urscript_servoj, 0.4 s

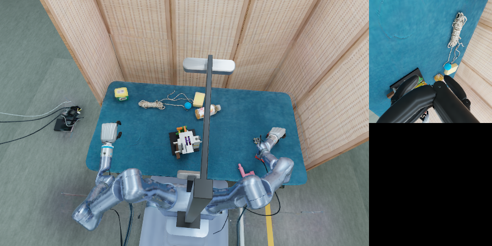R joints 32 -95 40 -51 -17 45 -88, 452 -534 37, 1 1 -100, 93 -37 0, 88, tips -41 83 131, -51 153 137, -52 87 95, -55 85 65, -70 83 53. L joints 26 -94 -60 -90 -54 -46 181, 352 422 218, 54 -47 -70, 81 8 57, 39, tips 23 97 120, 45 125 139, 38 76 82, 48 74 63, 62 70 51. Camera -155 32 1297, 47 2 -88, 8 -100 2
servoj([0.5498, -1.6620, 0.6994, -0.8964, -0.2923, 0.7869, -1.5346]) # right
rq_move(16) # right
set_thumb([-0.041, 0.083, 0.131]) # right
set_index([-0.051, 0.153, 0.137]) # right
set_middle([-0.052, 0.087, 0.095]) # right
set_ring([-0.055, 0.085, 0.065]) # right
set_little([-0.070, 0.083, 0.053]) # right
servoj([0.4505, -1.6430, -1.0426, -1.5735, -0.9390, -0.8038, 3.1549]) # left
rq_move(152) # left
set_thumb([0.023, 0.097, 0.120]) # left
set_index([0.045, 0.125, 0.139]) # left
set_middle([0.038, 0.076, 0.082]) # left
set_ring([0.048, 0.074, 0.063]) # left
set_little([0.062, 0.070, 0.051]) # left

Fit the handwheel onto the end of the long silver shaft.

servoj([0.5716, -1.6804, 0.7000, -0.8938, -0.2825, 0.8099, -1.5457]) # right
rq_move(0) # right
rq_move(139) # left
set_thumb([0.023, 0.098, 0.119]) # left
set_index([0.045, 0.124, 0.139]) # left
